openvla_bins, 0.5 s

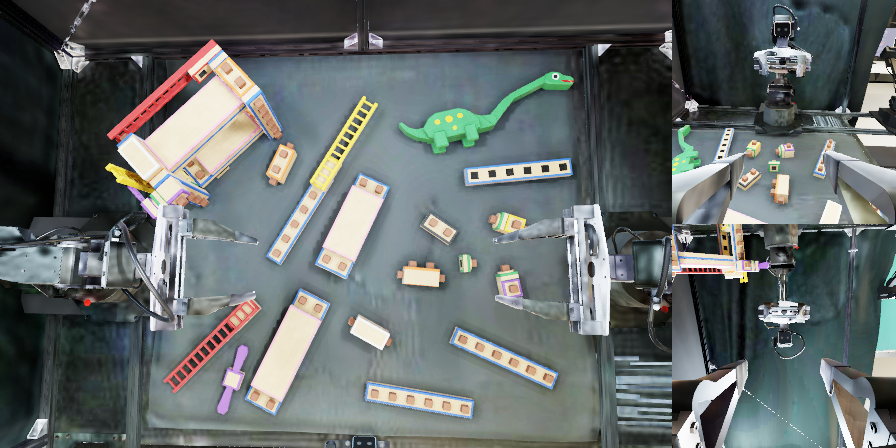R 204 54 549, -100 0 7, -1 99 -14, 61. L -110 55 565, 100 2 3, -2 99 -15, 57. Camera 862, -6 -10 -99

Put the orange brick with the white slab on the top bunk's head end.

128 128 128 128 128 128 255 175 148 153 148 63 150 235
